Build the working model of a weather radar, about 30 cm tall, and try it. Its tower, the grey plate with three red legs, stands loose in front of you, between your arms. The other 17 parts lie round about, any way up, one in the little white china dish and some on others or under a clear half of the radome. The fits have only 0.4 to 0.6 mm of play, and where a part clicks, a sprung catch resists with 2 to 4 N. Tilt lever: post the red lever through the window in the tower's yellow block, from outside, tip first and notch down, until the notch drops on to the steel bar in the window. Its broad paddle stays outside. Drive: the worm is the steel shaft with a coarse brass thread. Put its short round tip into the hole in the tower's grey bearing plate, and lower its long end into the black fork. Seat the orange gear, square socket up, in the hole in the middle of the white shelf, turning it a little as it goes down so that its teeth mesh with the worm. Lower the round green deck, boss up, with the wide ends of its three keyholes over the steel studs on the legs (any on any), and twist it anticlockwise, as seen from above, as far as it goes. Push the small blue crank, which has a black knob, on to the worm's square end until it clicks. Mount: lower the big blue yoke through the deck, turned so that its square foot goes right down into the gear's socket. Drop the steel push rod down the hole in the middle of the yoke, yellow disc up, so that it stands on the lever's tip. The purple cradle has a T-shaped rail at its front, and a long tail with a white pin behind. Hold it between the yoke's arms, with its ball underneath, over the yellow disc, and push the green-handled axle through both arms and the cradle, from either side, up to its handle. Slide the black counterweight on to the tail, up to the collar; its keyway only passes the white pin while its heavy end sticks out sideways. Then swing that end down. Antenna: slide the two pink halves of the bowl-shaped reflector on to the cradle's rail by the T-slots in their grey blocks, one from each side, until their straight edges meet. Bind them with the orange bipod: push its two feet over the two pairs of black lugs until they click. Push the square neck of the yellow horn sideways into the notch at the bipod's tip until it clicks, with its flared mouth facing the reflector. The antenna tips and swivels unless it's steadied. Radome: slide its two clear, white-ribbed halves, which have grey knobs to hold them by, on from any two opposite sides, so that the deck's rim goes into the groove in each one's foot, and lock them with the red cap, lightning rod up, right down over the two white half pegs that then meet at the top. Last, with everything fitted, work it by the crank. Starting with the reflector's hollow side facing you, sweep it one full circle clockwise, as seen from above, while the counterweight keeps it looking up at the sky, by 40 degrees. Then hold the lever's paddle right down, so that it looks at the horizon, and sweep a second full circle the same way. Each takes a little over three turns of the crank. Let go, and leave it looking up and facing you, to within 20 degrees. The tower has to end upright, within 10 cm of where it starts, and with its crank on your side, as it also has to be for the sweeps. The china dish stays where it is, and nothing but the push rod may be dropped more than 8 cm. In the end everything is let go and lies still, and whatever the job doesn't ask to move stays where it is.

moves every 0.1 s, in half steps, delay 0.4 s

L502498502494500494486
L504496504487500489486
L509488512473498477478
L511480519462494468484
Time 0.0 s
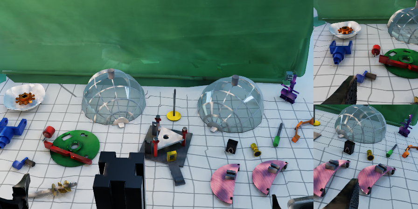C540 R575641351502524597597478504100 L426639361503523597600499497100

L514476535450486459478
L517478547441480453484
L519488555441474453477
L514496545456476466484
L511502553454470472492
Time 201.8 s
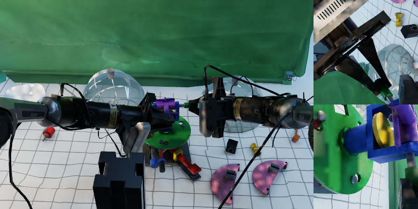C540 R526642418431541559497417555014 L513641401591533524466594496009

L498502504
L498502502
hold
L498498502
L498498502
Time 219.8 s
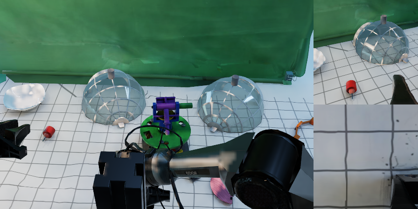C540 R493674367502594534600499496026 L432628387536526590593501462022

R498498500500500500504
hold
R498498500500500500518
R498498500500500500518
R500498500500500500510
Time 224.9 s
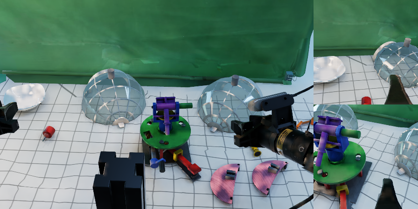C540 R554634390456537582589504546043 L420618396515518597598483488029

R477514487504488506500 L466598502457450440505
R486512499500494506500 L497610488451456439505
R492508498498498506500 L519616479448460437500
R492506496498498506500 L548614467444466437500
R492506494496498508500 L568610460444472435500
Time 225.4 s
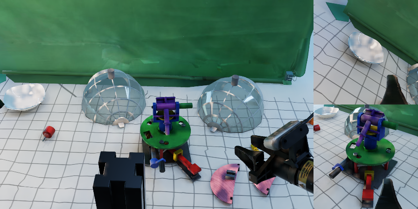C540 R551635378440527576578498562043 L405632401485540590577448536035

R494506494496498508500 L595600451442480435500
R494508494496498508500 L615590446442486433500
R494504496496498506500 L633570441442490433500
R496502496 L643556438442494435500
L653534436444498433500
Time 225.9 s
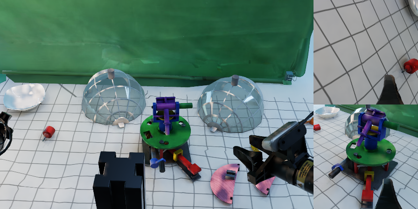C540 R550636378440527575578498563043 L414655393492576565537442573037

L657518433444502433500
L659494433448506433500
L661478433450508433500
L655464437454508432500
L647456442456510434500
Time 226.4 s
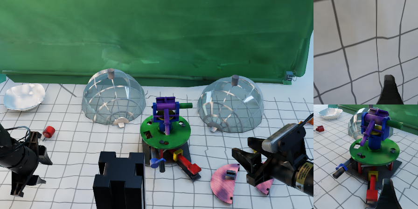C540 R549636378439526575577500563043 L439666382525590535511462592037

L620464453465510444500
L598474465471508453500
L563492479482506469500
L539506484489506481500
L521508487493506488500
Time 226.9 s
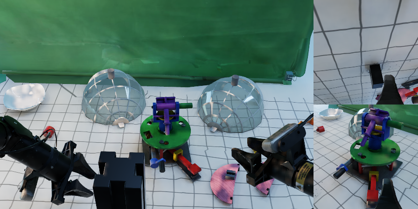C540 R549636378439526574577501563043 L472661370567574505502492600037

L513504487496506494500
L509500487496504496500
L507500488496504496500
L507500488496504496500
L507500490496504496500
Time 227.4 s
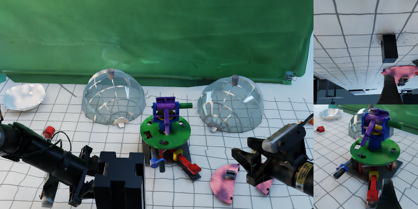C540 R549636378439526574577501563043 L479661368576565500502498600037

L505500490496504496500
L504500492
L502500496
hold
hold
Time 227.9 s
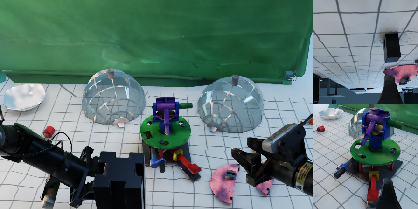C540 R549636378438526574577501564043 L480661367576564498503499600037

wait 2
L506502500
L512506499
L522514501500498500500
L530524502
L536534504502494502500
L540540504502494502500
